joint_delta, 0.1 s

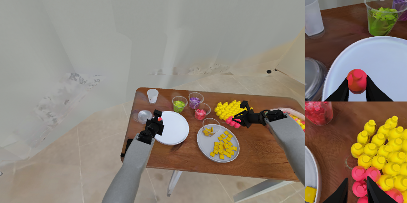R joints -18 -38 11 59 -4 -16 54, 670 -454 70, 52 46 -72, 66 -75 -1, 25. L joints 8 4 -21 -76 3 19 7, 667 1 58, 80 -39 -46, -44 -90 0, 22. Torso joints -205. Base. Camera 157 58 819, 66 -2 -75, -2 -100 0

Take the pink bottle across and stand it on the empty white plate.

R499500500497502503498501 L501500500502501496500496 B500500500
